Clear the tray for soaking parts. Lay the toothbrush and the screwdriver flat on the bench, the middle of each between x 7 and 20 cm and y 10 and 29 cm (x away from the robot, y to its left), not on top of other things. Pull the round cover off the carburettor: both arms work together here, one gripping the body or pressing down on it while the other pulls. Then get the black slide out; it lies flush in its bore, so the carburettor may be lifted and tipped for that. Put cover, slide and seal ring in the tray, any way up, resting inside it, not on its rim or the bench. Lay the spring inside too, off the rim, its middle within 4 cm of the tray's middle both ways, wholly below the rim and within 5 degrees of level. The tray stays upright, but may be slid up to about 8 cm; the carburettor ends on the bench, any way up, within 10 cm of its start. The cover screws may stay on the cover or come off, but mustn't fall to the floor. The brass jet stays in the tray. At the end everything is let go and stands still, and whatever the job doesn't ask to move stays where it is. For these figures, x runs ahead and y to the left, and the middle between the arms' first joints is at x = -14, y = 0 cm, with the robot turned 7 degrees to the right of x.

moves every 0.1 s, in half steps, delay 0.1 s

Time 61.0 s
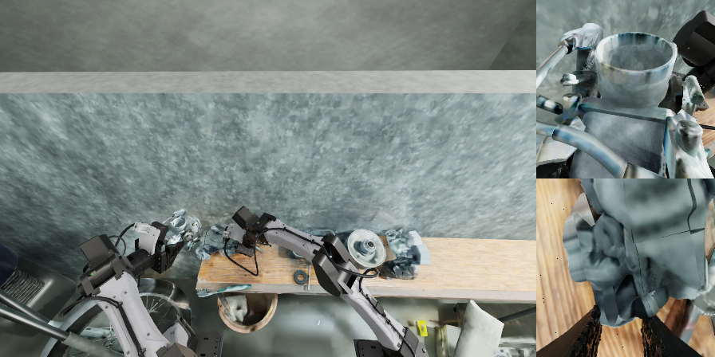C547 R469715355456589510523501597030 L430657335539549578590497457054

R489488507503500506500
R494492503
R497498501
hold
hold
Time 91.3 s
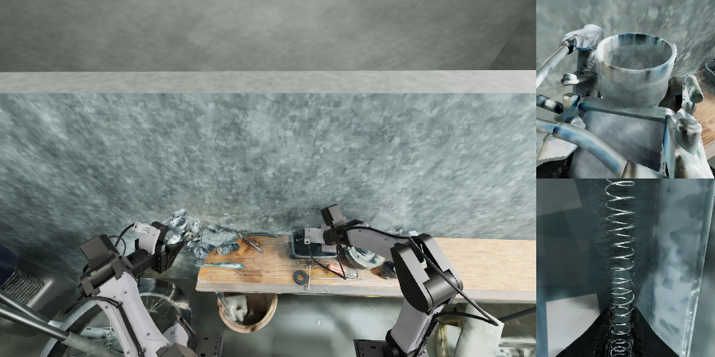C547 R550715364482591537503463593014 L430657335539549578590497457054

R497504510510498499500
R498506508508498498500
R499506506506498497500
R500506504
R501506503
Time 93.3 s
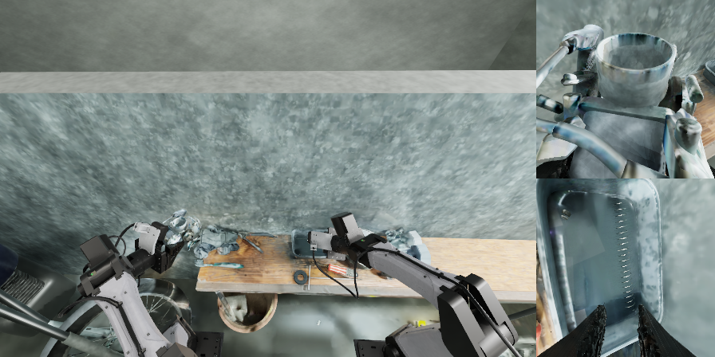C547 R548696349470582549516454587044 L430657335539549578590497457054

R439502361452530560522
R429522374454532561500
R433540408456526544500
R436536454466522531500
R446514494480516523500
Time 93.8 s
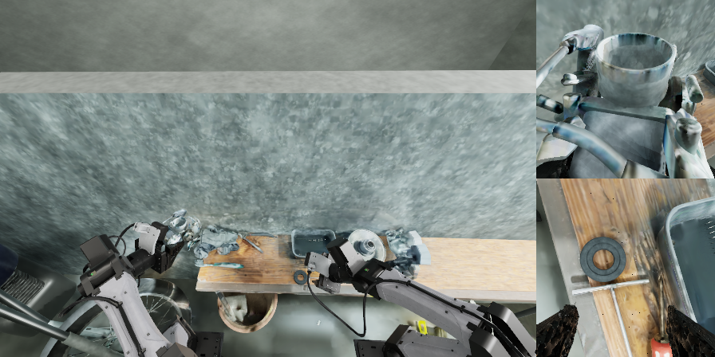C547 R538704326456584531535484592065 L430657335539549578590497457054

R455512502486512517500
R466494503493508517500
R472482505496506516500
R478478506498504515500
R481478505499502513500
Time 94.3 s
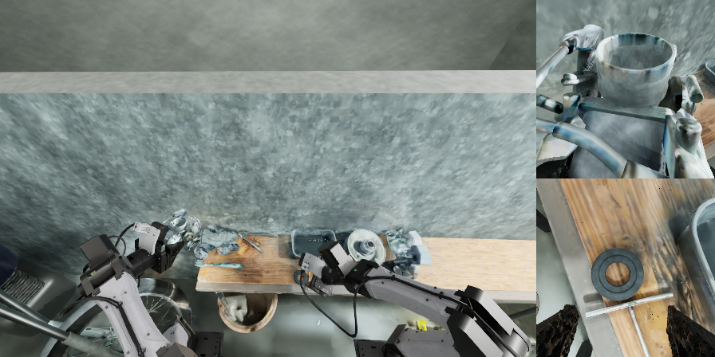C547 R535708326456585528540490591065 L430657335539549578590497457054

R481478505499502513500
R481480505500500512500
R484480504501500510500
R487482506500500507500
R490484506
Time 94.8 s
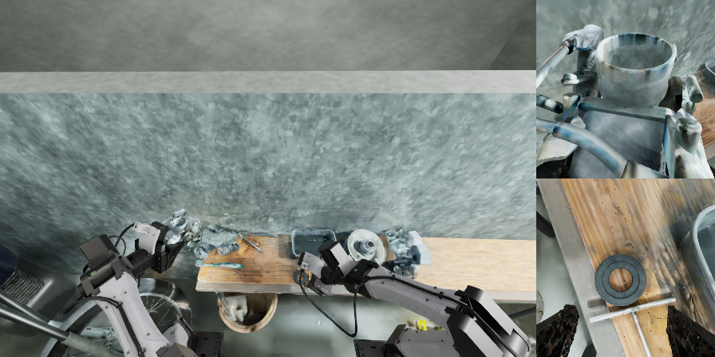C547 R533707326453584527541493591065 L430657335539549578590497457054

R493486508
R497490505
R501494503
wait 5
R497514501498498496500
R493526505493498492500
R489540507490496490500
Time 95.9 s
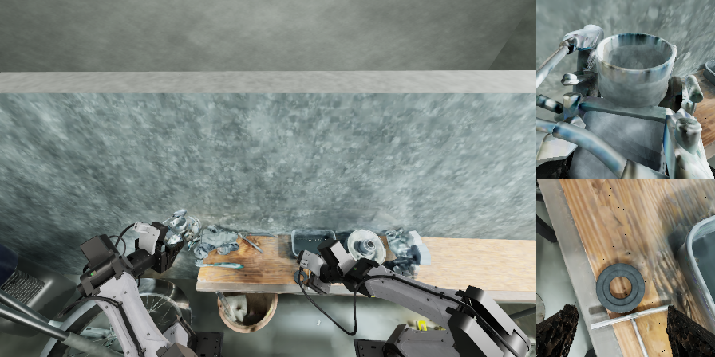C547 R532705327452583528541493591065 L430657335539549578590497457054

R488552505487496486500
R494548499489496487500
R492540498490494490500
R493534500493496492500
R494536499492496491500
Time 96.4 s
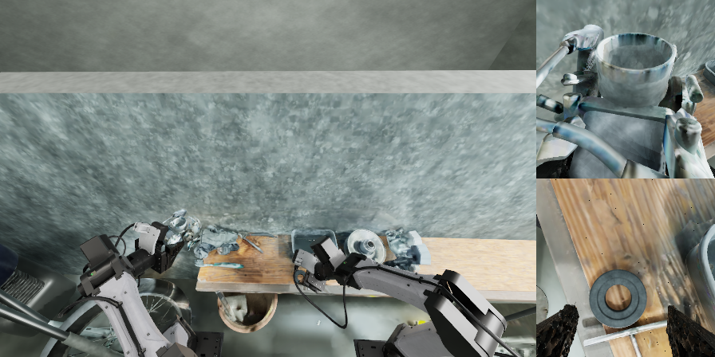C547 R529711329456587523540497592065 L430657335539549578590497457054

R494538494492494491500
R497532494493494492500
R497532494493494492500
R497532494493496492500
R497534494493494492500
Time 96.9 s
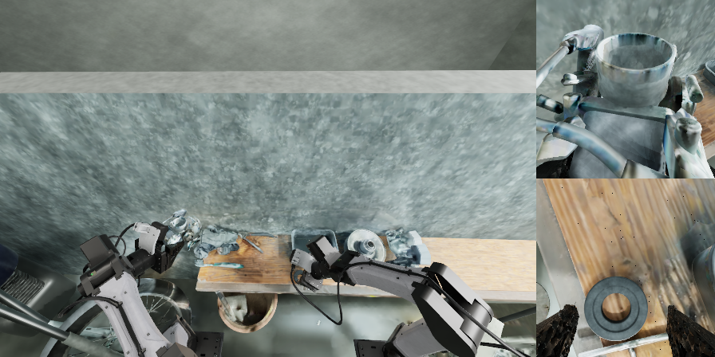C547 R528713330458588520539498592065 L430657335539549578590497457054

R501532491493496492500
R502526492495496493500
R502522492497496494500
R502522492497496494500
R503524490497496494500
R503524490497496494500
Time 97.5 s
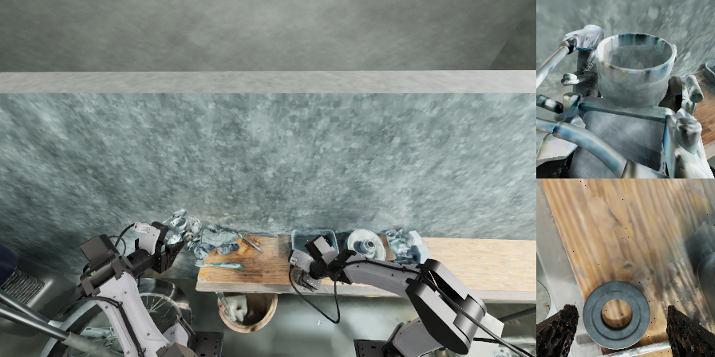C547 R527715329458589519539499592065 L430657335539549578590497457054

R504520493497496494500
R504512498
R503506499
hold
hold
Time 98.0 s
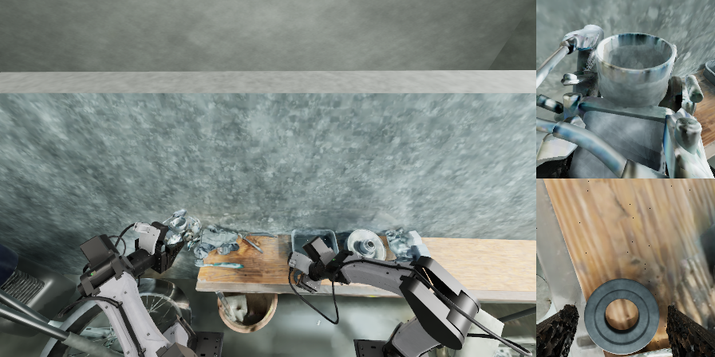C547 R528717328460590516537499593065 L430657335539549578590497457054

R502500501500500500495
R502500501500502500495
R502500501500502500491
R502500501500502500491
R502500501500502500491
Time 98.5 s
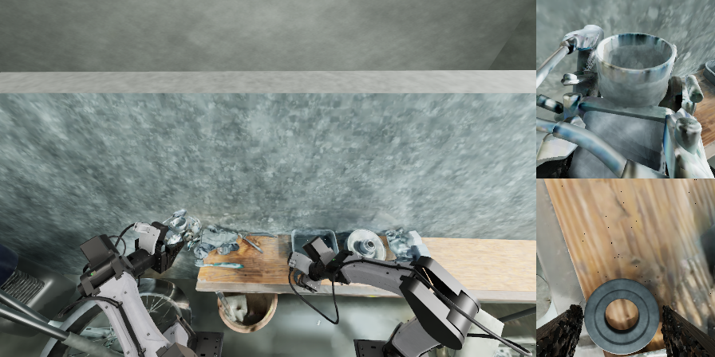C547 R528717328460590516537499593054 L430657335539549578590497457054

R502500501500502500491
R502500501500500500491
R502500501500500500495
R502500501500500500495
R502500501500502500495
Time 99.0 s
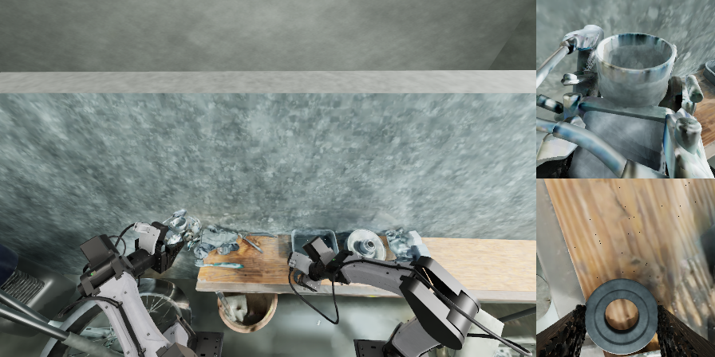C547 R528717328460590516537499593051 L430657335539549578590497457054

R502500501500500500506
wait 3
R500466500507504508500
R502430501515510518500
R506416510515524518500
R511420518512540516500
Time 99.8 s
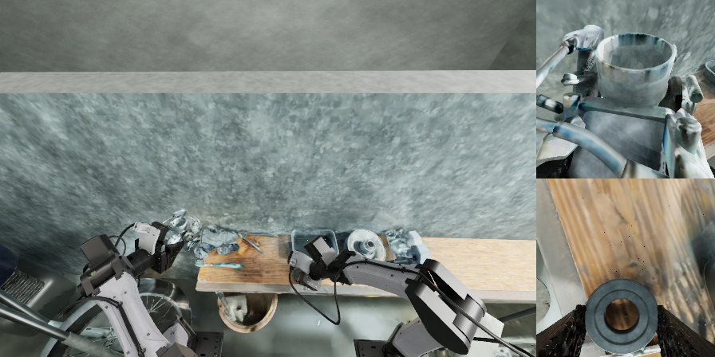C547 R527710330455586523539496592051 L430657335539549578590497457054

R518444522501550510500
R524460523494556506500
R522458526494558506500
R518448533495560509500
R518450538497562510500
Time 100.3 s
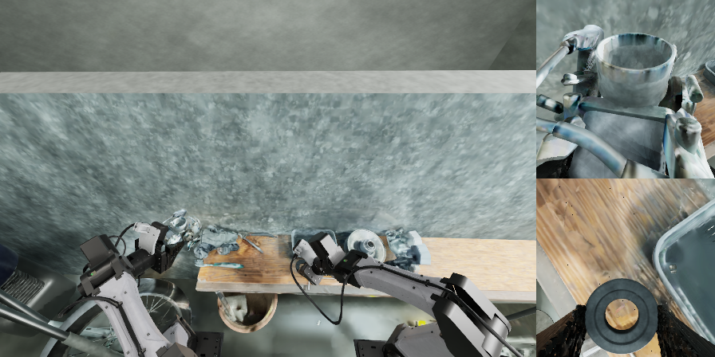C547 R529703335460585535564498577051 L430657335539549578590497457054

R522456538497562510500
R525466540496562507500
R528474544496562507500
R528482551496564507500
R528496551494564506500
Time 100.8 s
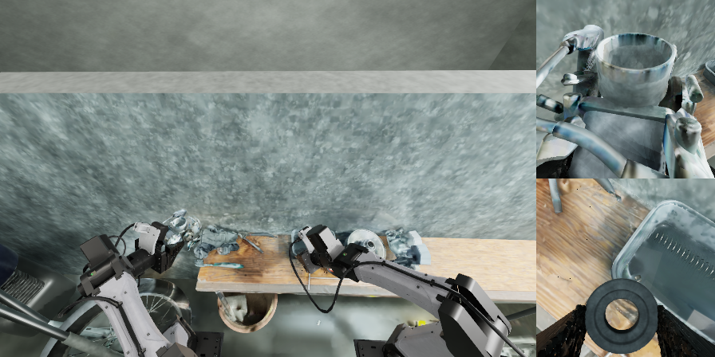C547 R530696343468582547586504552051 L430657335539549578590497457054

R533504551494564503500
R536502553494564503500
R536504553494564503500
R536506550495562501500
R533532535489550496500
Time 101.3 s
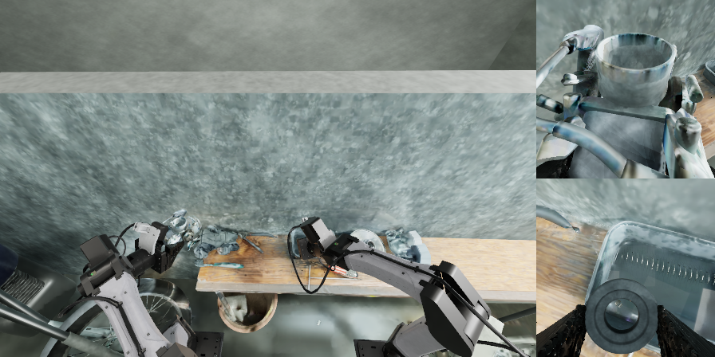C547 R532697353482583553598509520051 L430657335539549578590497457054

R532550521484540491500
R529546510487528490500
R527544502487522490500
R522536501490516490500
R519536504490514490500
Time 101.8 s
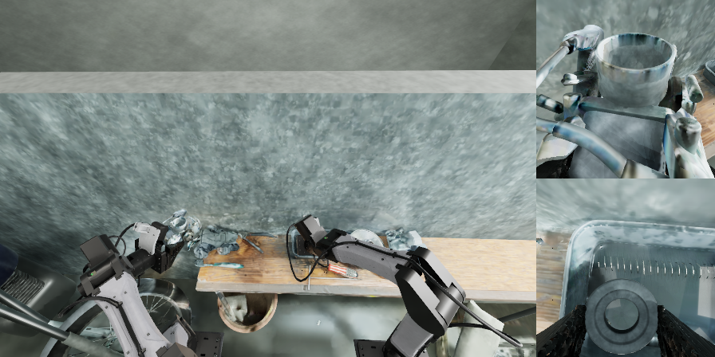C547 R534706355491587548600507506051 L430657335539549578590497457054

R520532502492512491500
R521526500492512491500
R521522500493512492500
R520522502494510490500
R521524500494510490500
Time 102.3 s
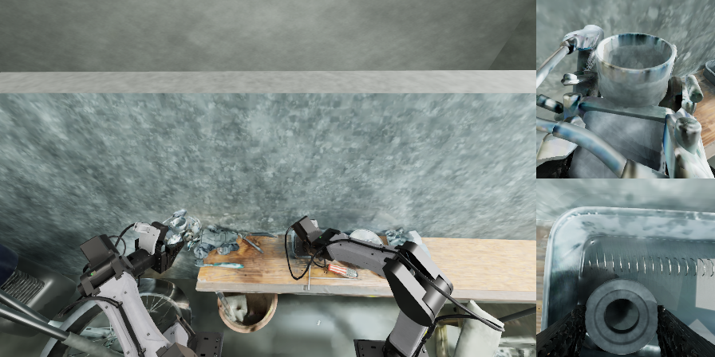C547 R534711356494589545600505503051 L430657335539549578590497457054

R521522500494510490500
R518518501494510490500
R517512503495508493500
R518506501497508494500
R520504498497508494500
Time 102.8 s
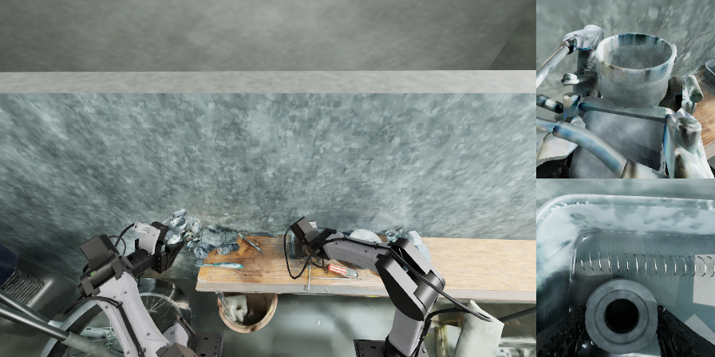C547 R534713356496590543600503503051 L430657335539549578590497457054

R520504498497508494500
R520504498497508494500
R520504498497508494500
R519504499497506494500
R514504499499504495500
R507504500
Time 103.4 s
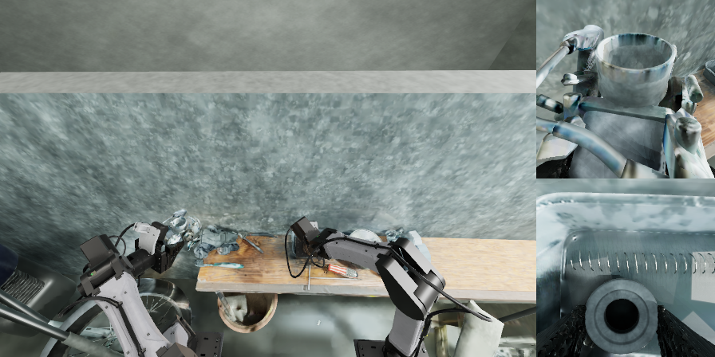C547 R536714356499591542600501500051 L430657335539549578590497457054

R503502499
hold
hold
hold
hold
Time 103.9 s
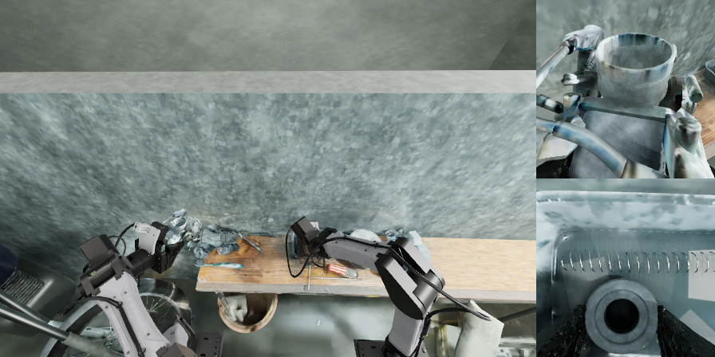C547 R537714356500591542600500499051 L430657335539549578590497457054

R498500499500500500514 L528524504505514496490
R498500499500500500508 L557548510507528492490
R498460499509496505500 L582572515510540490490
R498420499519494511500 L592574516514546487490
R493400492529480519500 L588564520519544488490
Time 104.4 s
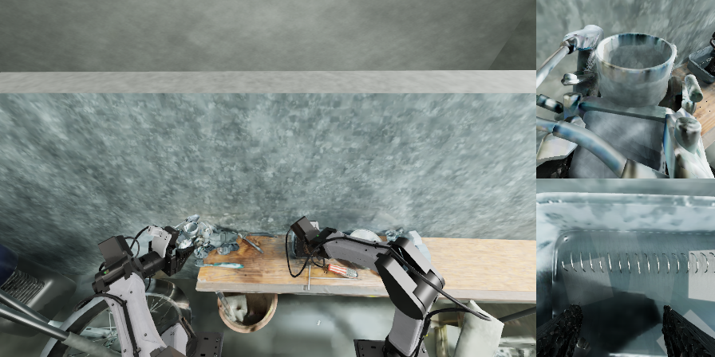C547 R537713356500590543600501499060 L441669335554548569581492442054

R489388482538468526500 L582554526523544488490
R482412471541452528500 L583550529524544486490
R462434469545438530500 L583552529522544485490
R449444468549428535500 L582546526522544485490
R440436472553422540500 L583540524525544484490
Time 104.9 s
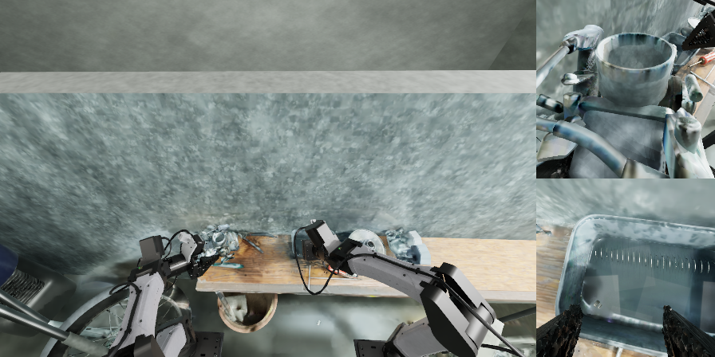C547 R538701349478580556597511522060 L458684337576539552560490420054

R435420477558420543500 L582530522525544484490
R432408477562418545500 L582526517526544483490
R430406474564418546500 L583518513526544483490
R429408466564416546500 L583516508526546483490
R428414465564418546511 L576512504523542483490
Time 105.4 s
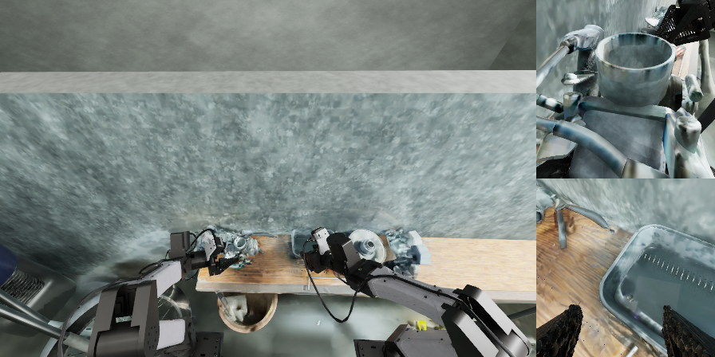C547 R532696344442559556578519560060 L474693340591529530534491406054

R427414463565418544511 L569508505522538485490
R426426464563420543507 L552494509524530486490
R428442461562422540500 L538484515523524488490
R437448461559428538500 L523478513519516490490
R445446459556434535500 L514482508516510493490
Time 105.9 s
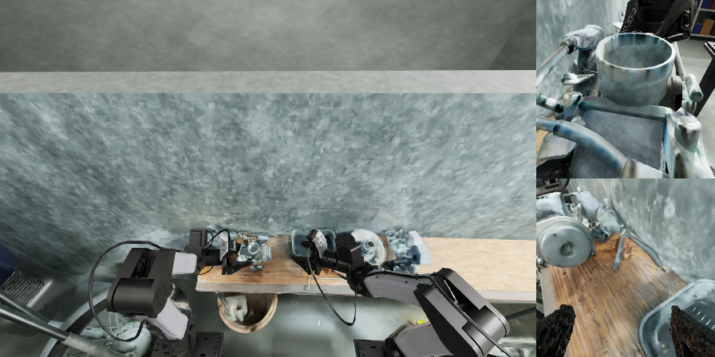C547 R521694342415534539546516587070 L484697340596522515517494402054

R457438462551446532500 L511486502512506495490
R467436465548454530500 L510490499509506496490
R476438473540466523500 L508494498506506497490
R484444479533474519500 L506496497505506496490
R489448482529482514500 L506496497504504498490
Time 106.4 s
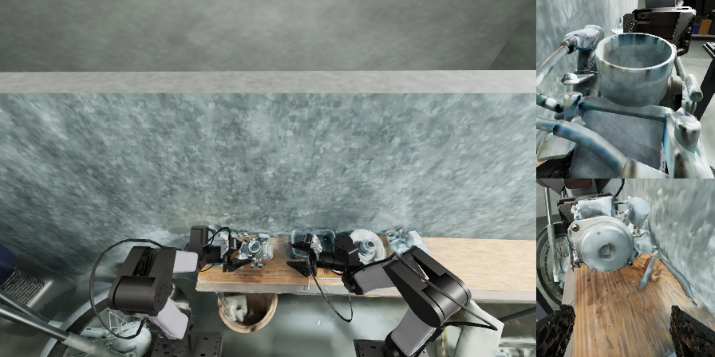C547 R516692339406521526528508596070 L484695340597520514515498401054

R493456484525484512500 L504498500
R495462485522486510500
R495464485520486509500
R496468486518488508500
R497474489515492506500
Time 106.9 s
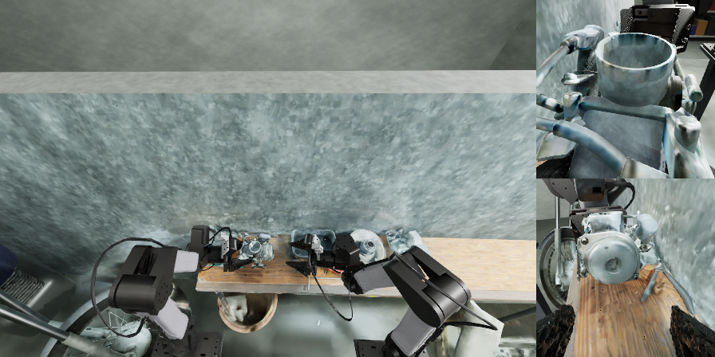C547 R515688338404515522522502598070 L485695340597519514514500401054

R499482495509496505500
R499488497
R501494498
hold
hold
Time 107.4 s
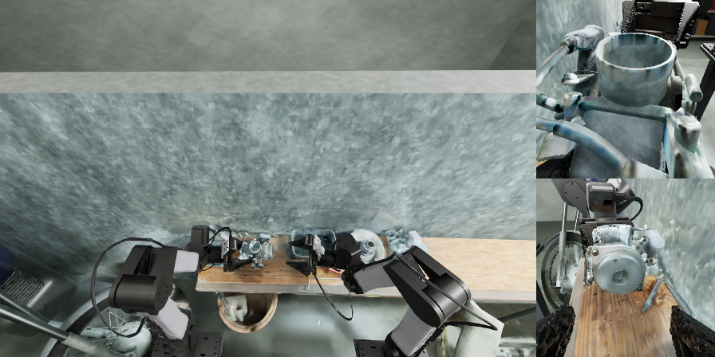C547 R515686338403513520520498598070 L485695340597519514514500401054

hold
R486504504498498499500
R470508508498494499500
R452510512498490499500
R445518512496490500500
R455528502492490498500
R463528500492492498500
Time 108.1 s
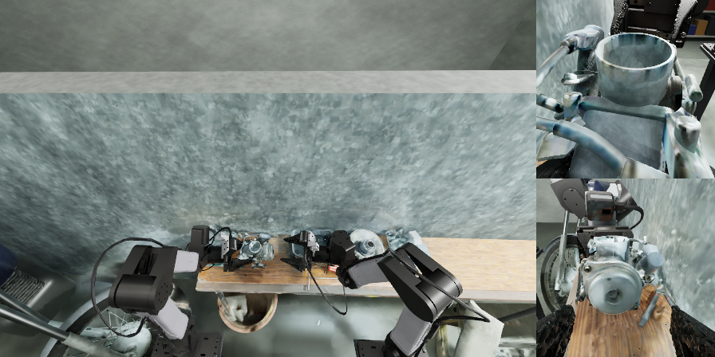C547 R509685340402511516516496599070 L485695340597519514514500401054

R468522503492494498500
R466518503494494499500
R468520500492494498500
R473522498492496498500
R475524499490496497500
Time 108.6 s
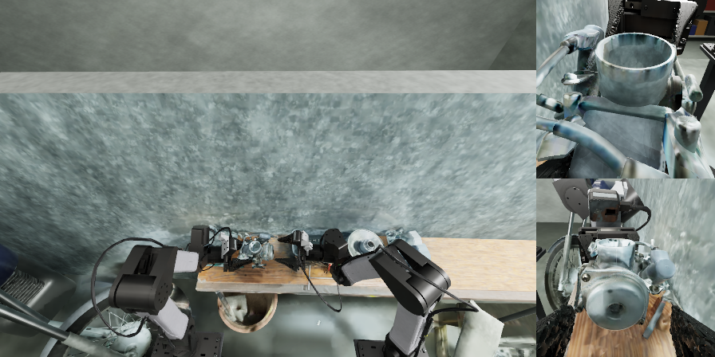C547 R505685340401510513513496599070 L485695340597519514514500401054

R474526501490496497500
R471524502490496497500
R477526500490496497500
R484526500489498496500
R488528500489498496500
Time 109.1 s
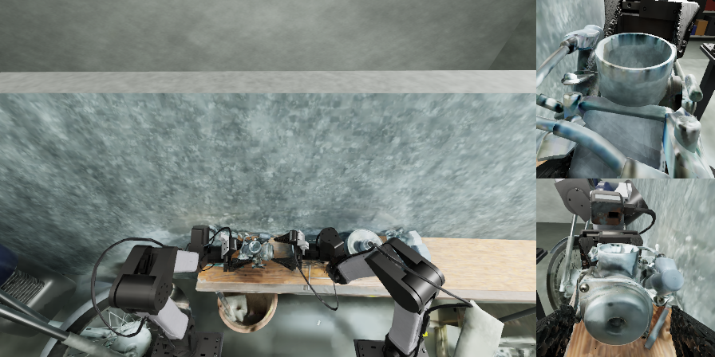C547 R502685340401510511511495599070 L485695340597519514514500401054

R488526500489500496500
R489526498489498496500
R489526498489500496500
R491524499490500497500
R496516500492500498500
R498508503
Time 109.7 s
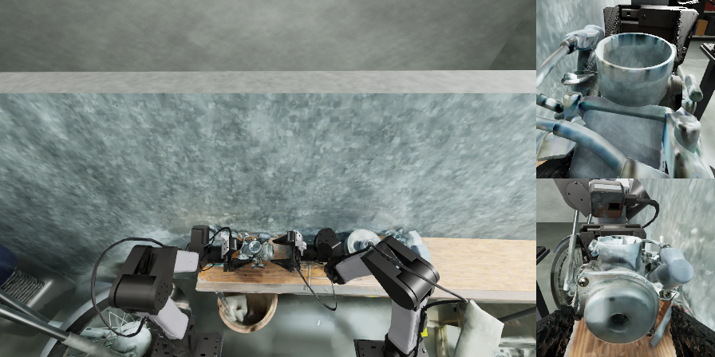C547 R501688340401512510510499599070 L485695340597519514514500401054

hold
hold
R502502501500500500494
R502502501500502500494
R502502501500500500489
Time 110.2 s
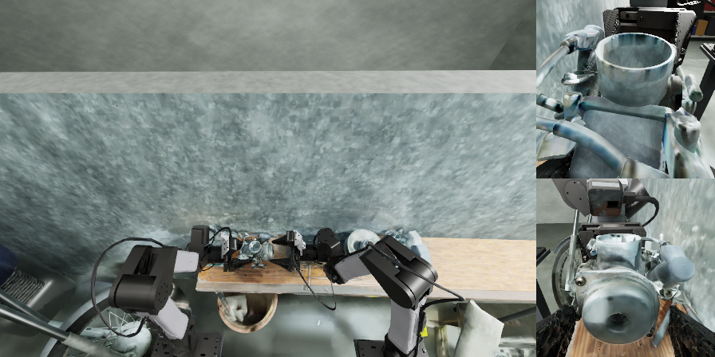C547 R501688340401512510510500599065 L485695340597519514514500401054

R502502501500500500489
R500502500501500498489
R500500500501500498489
R502498501500500500489
R502498501502500501489
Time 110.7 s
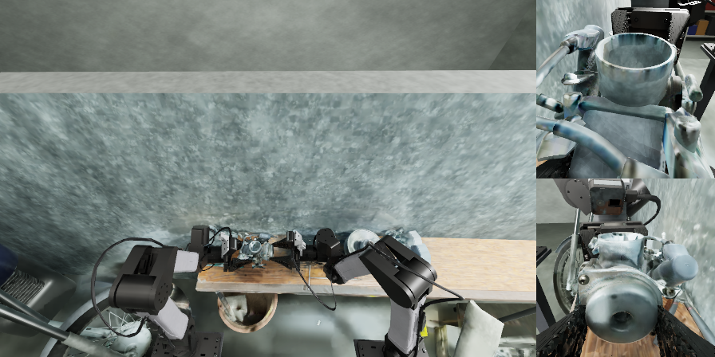C547 R501689340401512509510500600050 L485695340597520514514500401054

R502498501502500501494
R500498500503502499494
R500498500503502499494
R500498500502500501504
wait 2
R507498500
R514498499
R523496497
R531494495
R538492494
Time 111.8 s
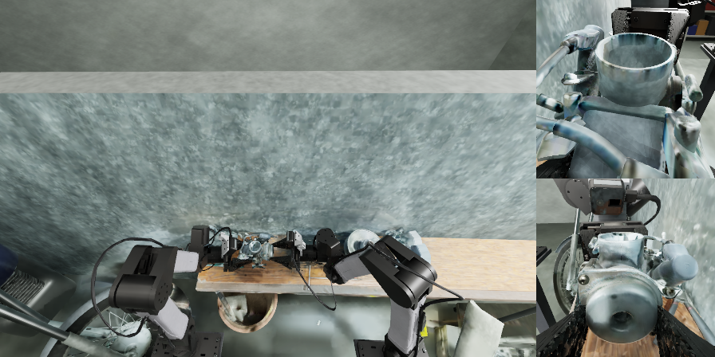C547 R501689340401512509509501600050 L485695340597520514514500401054

R542490494
R543488497 L497498501
R541486501 L495498501
R533484496 L497496501
R527482485
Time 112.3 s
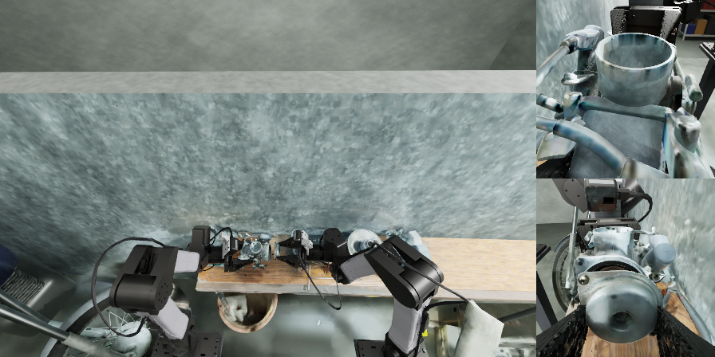C547 R507689341401512512512501599050 L485695340597520514514499401054

R524482482
R520486481
R515488481
R511490481
R509492480
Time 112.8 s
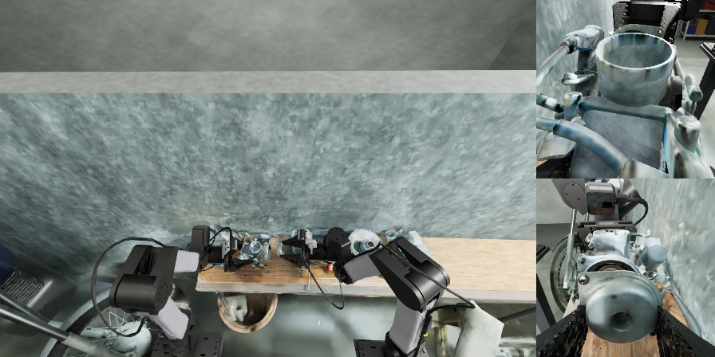C547 R509687341401511512512500599050 L485695340597520513514499401054

R508492482
R508492482
R508492486
R504494493
R502500497
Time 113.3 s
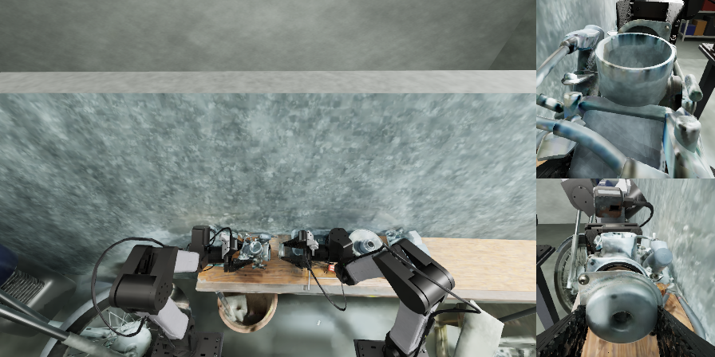C547 R510686339401511510510500600050 L485695340597520513514499401054

R501504498
hold
hold
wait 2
R515504506492514493500
R529506510485528487500 L500498500
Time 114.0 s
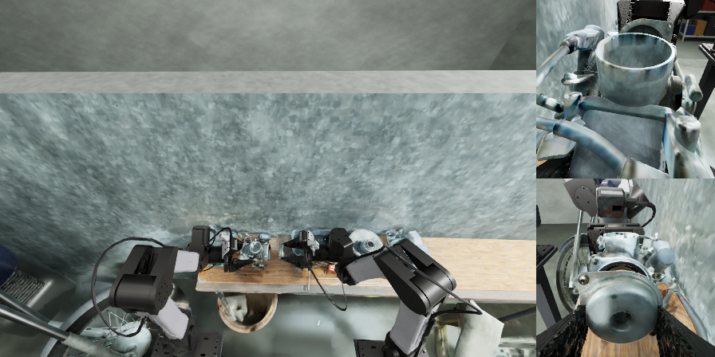C547 R511686339401512509509501600050 L485695340597520513513499401054

R541506517480540482500 L500502500501500510490
R547506527477546480500 L500504500502500520490
R550518533473550478500 L501506503503498532490
R552530534467552477500 L499514506503496539490
R553534533466554476500 L500526500498496543490
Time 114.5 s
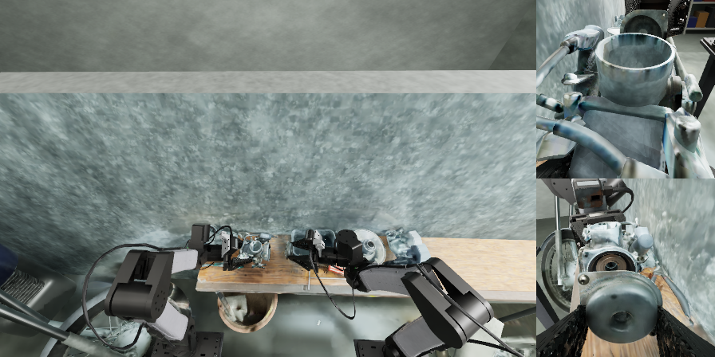C547 R518684340407523528530508595050 L485693341595527514513504401054

R556532532466556476500 L500534496495496545490
R558530528466556476500 L499534495495496545490
R557532526465556477500 L499528497497496545490
R558532524465554477500 L497522501499496541490
R558528524466554478500 L496520502500496539490
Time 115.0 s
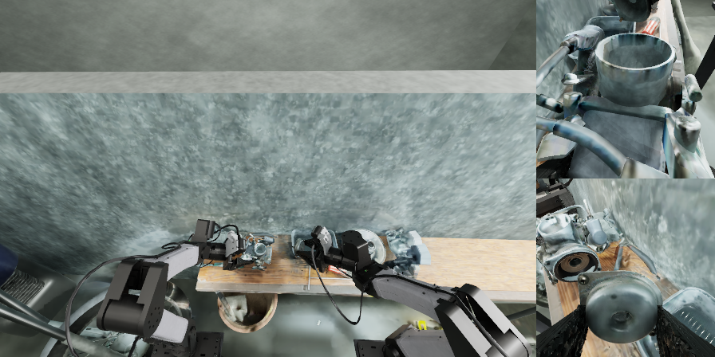C547 R528688343423541548558517579050 L486696339587547514512506401054

R555518525469554478500 L494516506501496538490
R552504530472554480500 L496514507502496536490
R550494533476554482500 L495510509503496532490
R551494532476554482500 L497508510504496530490
R550498529477554480500 L496504511505496528490
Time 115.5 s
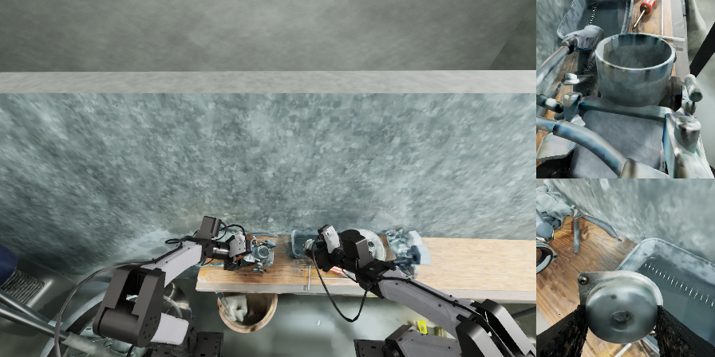C547 R539692345445561557580520556050 L485698338578561513511507401054

R549500531477554480500 L496502511506498526490
R547502534477554480500 L498498512507496525490
R548510537478554478500 L498498512508496523490
R545522538474554476500 L498498512508496523490
R545528535474554476500 L497496514506496522490
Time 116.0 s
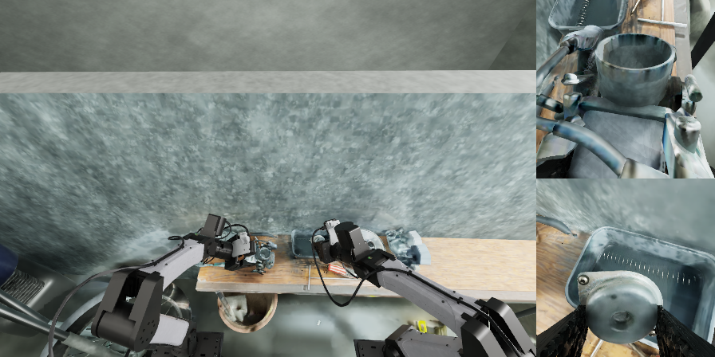C547 R547693350469575559594516529050 L486699338572569512509508401054

R541532533474552476500 L496496516506496522490
R538536531476548477500 L496494519507494520490
R527546522478538478500 L496496516507494520490
R520552514481528480500 L496496516507494520490
R515548511486520485500 L496494516508494518490
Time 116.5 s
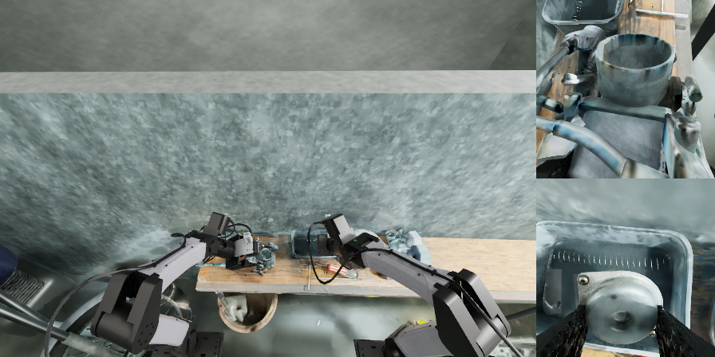C547 R552701354490586549600508506050 L486699337567574512508509401054

R508534509491516488500 L496494519507494516490
R503524515494512490500 L496492519507492516490
R502518517497512489500 L495492520508492514490
R502518517497510489500 L495492520508492514490
R503520515497510489500 L495494518506494513490
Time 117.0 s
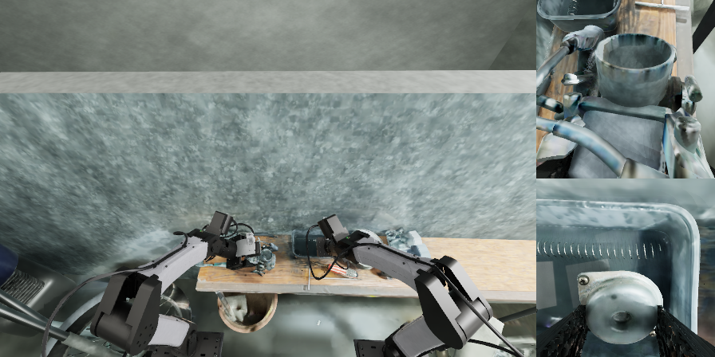C547 R552707353495590544600505502050 L486698338563577513507511401054

R501520514497508489500 L495496513506494510490
R501514514499508490500 L496500507502496508490
R501508514501508491500 L498502503501498510490
R501504514502508492500 L501500503501500510490
R501502514502508492500 L503496502501500510490
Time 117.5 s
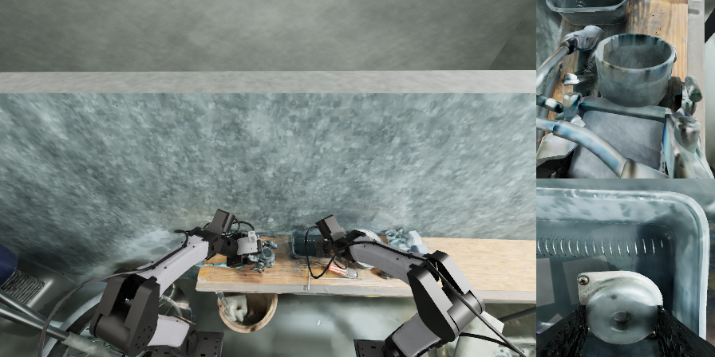C547 R552710353496591541600503501050 L485698339557580516509514401054

R501502514502508492500 L503498502501500510490
R501502514502508492500 L499500502502500513490
R501502510501506494500 L499502502501498514490
R504502505500504496500 L499502502501498510490
R504502500 L498502503500498507490
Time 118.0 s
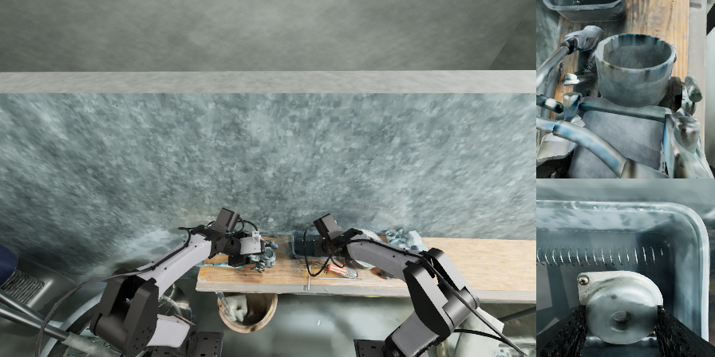C547 R552710355500591542600501498050 L486697339552584517507515401054

L495504504
L497502505
L500502504
L500502504
hold
